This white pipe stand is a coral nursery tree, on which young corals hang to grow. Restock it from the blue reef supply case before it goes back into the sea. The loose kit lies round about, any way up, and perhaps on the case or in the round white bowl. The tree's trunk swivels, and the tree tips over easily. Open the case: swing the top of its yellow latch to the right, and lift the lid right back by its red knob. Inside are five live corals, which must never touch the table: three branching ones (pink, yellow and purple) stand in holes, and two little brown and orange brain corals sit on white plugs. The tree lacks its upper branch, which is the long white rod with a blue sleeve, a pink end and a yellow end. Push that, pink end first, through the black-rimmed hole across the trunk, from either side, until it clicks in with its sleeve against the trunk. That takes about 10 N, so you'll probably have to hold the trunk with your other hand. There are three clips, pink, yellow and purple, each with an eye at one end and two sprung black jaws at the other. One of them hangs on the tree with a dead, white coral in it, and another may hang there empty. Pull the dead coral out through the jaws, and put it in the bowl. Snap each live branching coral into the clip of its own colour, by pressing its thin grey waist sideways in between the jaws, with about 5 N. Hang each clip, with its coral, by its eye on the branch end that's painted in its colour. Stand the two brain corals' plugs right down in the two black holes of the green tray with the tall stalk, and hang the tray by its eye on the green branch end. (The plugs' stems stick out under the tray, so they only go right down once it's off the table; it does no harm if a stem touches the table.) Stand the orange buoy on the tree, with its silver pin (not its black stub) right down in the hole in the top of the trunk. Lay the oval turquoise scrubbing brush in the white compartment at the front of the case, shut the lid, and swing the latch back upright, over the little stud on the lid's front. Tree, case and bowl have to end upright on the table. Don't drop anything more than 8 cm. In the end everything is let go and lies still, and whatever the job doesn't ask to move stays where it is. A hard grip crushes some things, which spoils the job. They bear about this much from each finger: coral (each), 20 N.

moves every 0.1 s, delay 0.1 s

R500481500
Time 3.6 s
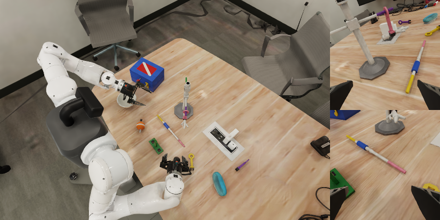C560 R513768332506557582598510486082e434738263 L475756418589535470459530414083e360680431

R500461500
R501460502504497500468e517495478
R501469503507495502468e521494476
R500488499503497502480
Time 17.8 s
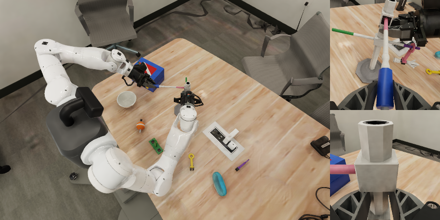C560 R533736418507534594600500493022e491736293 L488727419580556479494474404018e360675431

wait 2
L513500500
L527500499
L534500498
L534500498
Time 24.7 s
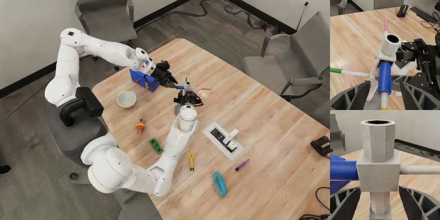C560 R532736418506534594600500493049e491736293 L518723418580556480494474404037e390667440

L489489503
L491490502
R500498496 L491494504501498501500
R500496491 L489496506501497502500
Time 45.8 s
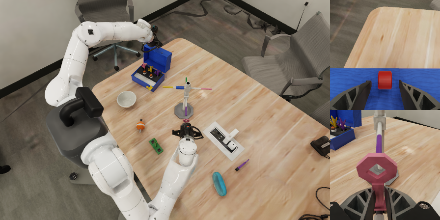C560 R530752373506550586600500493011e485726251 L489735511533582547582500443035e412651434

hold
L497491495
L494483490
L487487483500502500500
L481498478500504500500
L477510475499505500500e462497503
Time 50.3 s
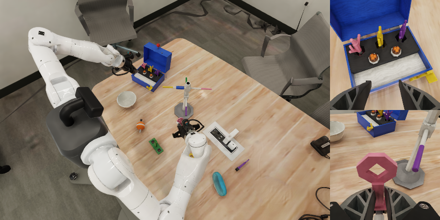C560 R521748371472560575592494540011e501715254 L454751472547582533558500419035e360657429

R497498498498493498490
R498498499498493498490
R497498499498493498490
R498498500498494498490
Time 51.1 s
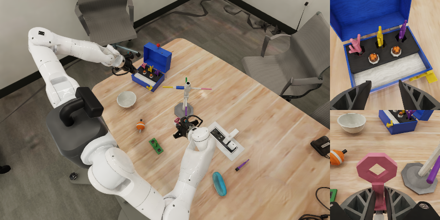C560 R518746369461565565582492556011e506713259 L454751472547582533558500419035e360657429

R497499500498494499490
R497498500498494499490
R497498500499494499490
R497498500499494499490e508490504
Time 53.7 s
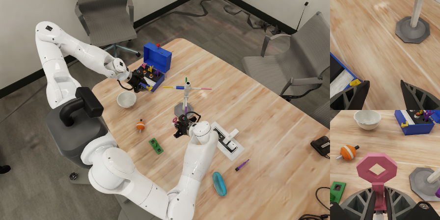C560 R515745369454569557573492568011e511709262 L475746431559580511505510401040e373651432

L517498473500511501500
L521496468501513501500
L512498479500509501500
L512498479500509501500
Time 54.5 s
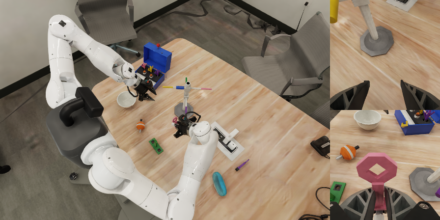C560 R515745369454569557573492568011e511709262 L487744411557582494476510404040e390644433

L520497472500513501500
L520497472500513501500
L521497470500514501500
L520497473500513501500
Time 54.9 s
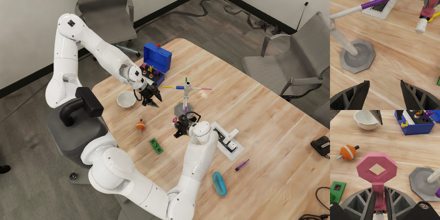C560 R515745369454569557573492568011e511709262 L494743398554583483457509410040e402641431

L520498472499513501500
L520499472499513501500e526503496
L518498475500512501500
L511498485500507500500
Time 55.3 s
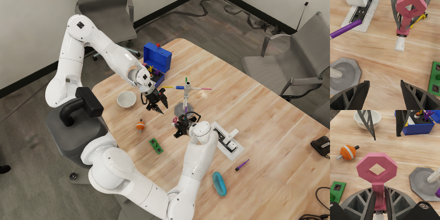C560 R515745369454569557573492568011e511709262 L502743387548583473441508419040e412640429

L509499488500506500500
L509500487500507500500
L510499487500506500500
L508500490499505500500
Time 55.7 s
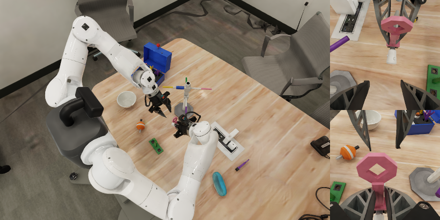C560 R515745369454569557573492568011e511709262 L505742382545584469434508426040e418641427

L506500491499504500500
L505500493500503500500
L504499493500503500500
L504499494
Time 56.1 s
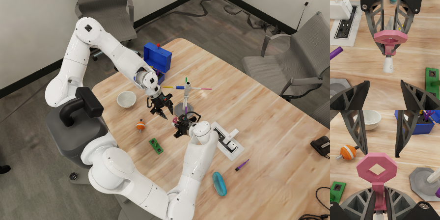C560 R515745369454569557573492568011e511709262 L507742378543584466429508430040e422641425

L505500494500503500500
L505500494500503500500
L503500496
L501499498
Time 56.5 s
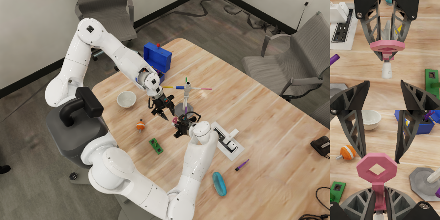C560 R515745369454569557573492568011e511709262 L509742377542584465427508432040e423641424

hold
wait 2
L504508495499500501500
L508518491
L509521490499501502500
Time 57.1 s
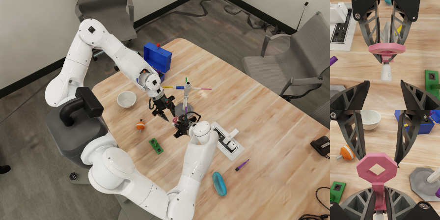C560 R515745369454569557573492568011e511709262 L510744375542584464427507432040e425642424

L508520490
L508516493
L507514494
L507510496
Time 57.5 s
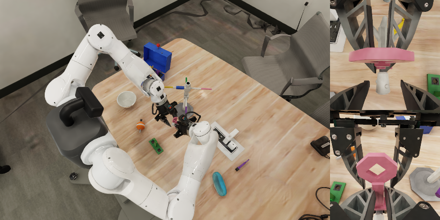C560 R515745369454569557573492568011e511709262 L513752372540584463426505433040e432647423

L505509496
L503505498500500500494
L501502499500500500494
L501500500500499500487
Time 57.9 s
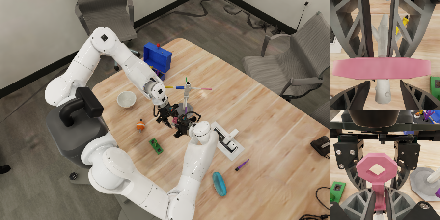C560 R515745369454569557573492568011e511709262 L514755371540584463426505433036e435649422

L501500500500500500487
L500500499500500500487
L500500499500500500493
hold
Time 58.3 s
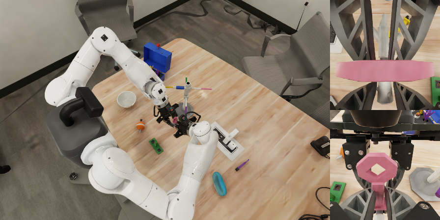C560 R515745369454569557573492568011e511709262 L514754371540584464427506432019e435649422

hold
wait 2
L500500500500500500494
L500500500500500500494
L500500500500500500494
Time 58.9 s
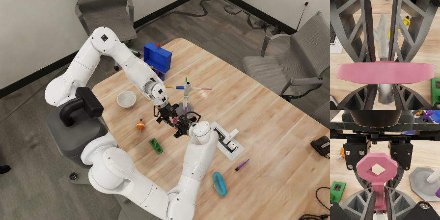C560 R515745369454569557573492568011e511709262 L514754371540584464427506432019e435649422

L500500500500500500504
hold
L500503500
L501507499
L502509499
L502509500
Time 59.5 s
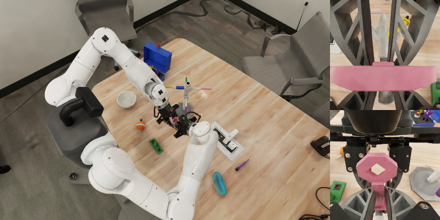C560 R515745369454569556573492568011e511709262 L515756370540584463427505432018e436650422

L502510501
L502511500
L502507502
L501507502
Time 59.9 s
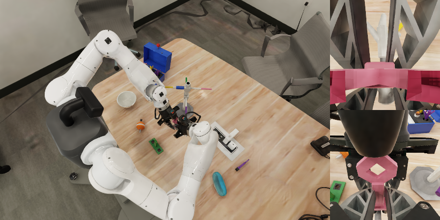C560 R516745368455569556573492568011e511709262 L516759369540584463426505432018e438652421

R499498501 L501509502
R498498501 L500510502
R497496502 L499510503
R496495503 L499511503
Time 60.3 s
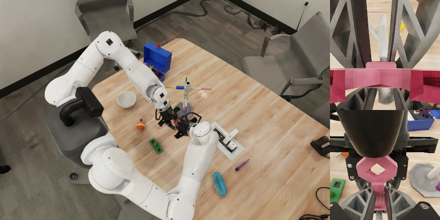C560 R517747368455570556573493567011e511709262 L517760369541583462426506432018e439654421

R496494503 L499512503
R495492504502498501490 L498512503
R494491504503498501490 L496510504
R493489505503498501490 L495509505
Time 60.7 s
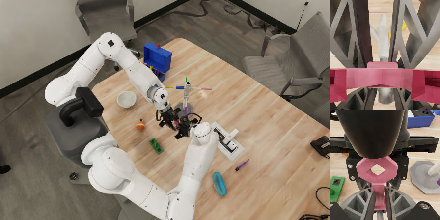C560 R517748367456571555574494567011e511709262 L518762368541583462426506433018e440655421

R493489505503498501490 L495508505
R493489505503498501490 L495508505
R493489505503498501490 L495508505
R493489505503498501490 L495508505
R493489505503498501490 L495508505
R493489505503498501490 L495508505
R493489505503498501490 L495503505
R493489505503498501490 L494498505
R494489505503498501490 L494493505
R495491504503498501490 L495491505
R497494503 L493495507
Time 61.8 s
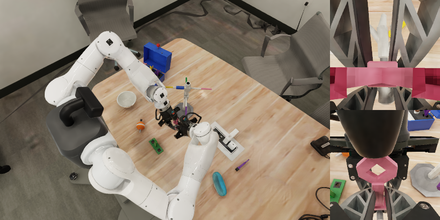C560 R516746368455569556573493568011e511709262 L516759369540584463426506433018e438653421

R498498502 L491501510
L488506514
L487507516
R501502498 L486508518
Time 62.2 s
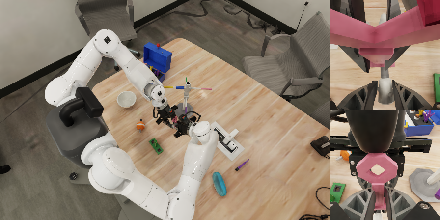C560 R515744369454568557572492568011e511709263 L512761373540584463426505433018e435652423

R501502498 L487508518
R501502499 L488508516
R501502499 L493504510
R501502499 L494504508
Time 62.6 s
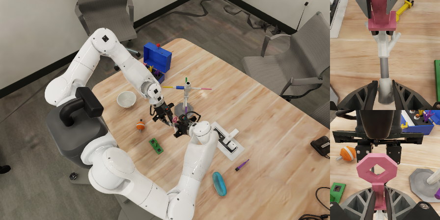C560 R515744369454568557573492568011e511709263 L508764378540584463426506433018e432653425

L494504508
L493504509
L494503507
L495503507
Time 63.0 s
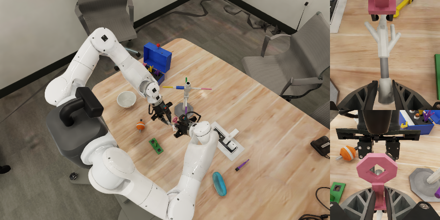C560 R515745369454568557573492568011e511709263 L506765380540584463426506433018e431653427

L496503507
L496503506
L496503506
L497502504
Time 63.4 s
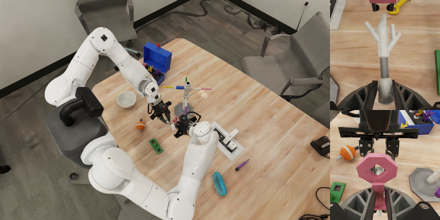C560 R515745369454568557573492568011e511709263 L505766382540584463426506433018e430653427

L498501503
L499500502
L499500502
L499500502
L500500503
L500500502
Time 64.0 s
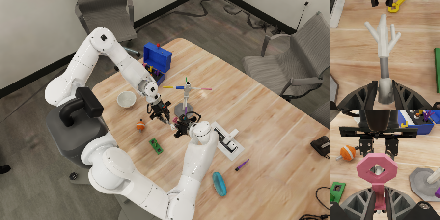C560 R515745369454568557573492568011e511709263 L504766382540584463426505433018e428653428

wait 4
L488500510500502500500
L476501519500504501500
L470502524500504502500
L482501514500503501500
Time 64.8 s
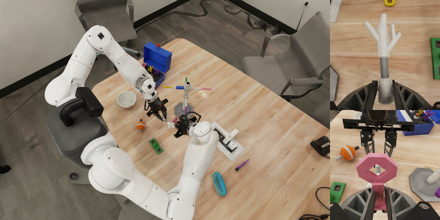C560 R515745369454568557573492568011e511709263 L498766388538584462424505436018e425652429

L482501514499503501500
L475501517499505501500
L470502524500504502500
L481501514
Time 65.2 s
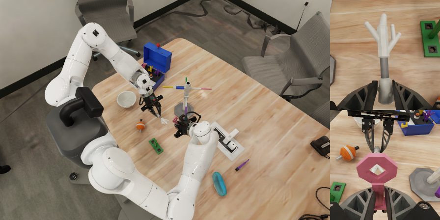C560 R515745369454568557573492568011e511709263 L489767395534585459420504441018e418651432

L482500514500503501500
L475500517499505501500
L470502524500504502500
L482501516
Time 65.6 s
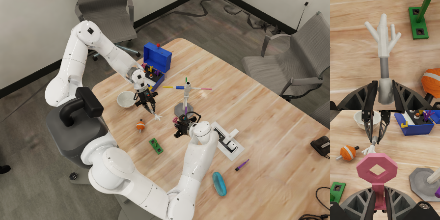C560 R515745369454568557573492568011e511709263 L480767402530585457416502446018e412650433

L483501515500502501500e484502504
L476501519499505501500e480503505
L472501524499504501500
L483500516
